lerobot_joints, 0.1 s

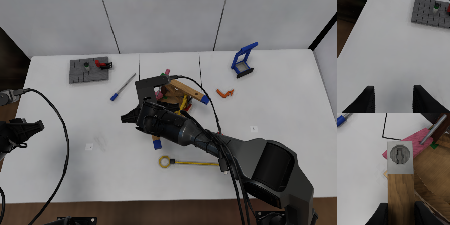R joints 59 117 -98 -30 56 60, 335 67 170, 49 9 -87, 19 -98 0, 22. L joints 15 48 -54 3 54 -3, 240 378 312, 66 20 -72, 29 -96 0, 32. Camera 1 4 861, 43 1 -90, -3 -100 -2
{"right_j1.pos": 58.6, "right_j2.pos": 117.3, "right_j3.pos": -98.4, "right_j4.pos": -29.5, "right_j5.pos": 56.3, "right_j6.pos": 59.9, "right_grip.pos": 22, "left_j1.pos": 15.2, "left_j2.pos": 48.2, "left_j3.pos": -53.8, "left_j4.pos": 2.6, "left_j5.pos": 54.0, "left_j6.pos": -2.6, "left_grip.pos": 32}

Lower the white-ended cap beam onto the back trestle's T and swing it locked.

{"right_j1.pos": 58.4, "right_j2.pos": 117.9, "right_j3.pos": -97.5, "right_j4.pos": -30.1, "right_j5.pos": 55.1, "right_j6.pos": 61.2, "right_grip.pos": 0, "left_j1.pos": 15.2, "left_j2.pos": 48.2, "left_j3.pos": -53.8, "left_j4.pos": 2.6, "left_j5.pos": 54.0, "left_j6.pos": -2.6, "left_grip.pos": 33}
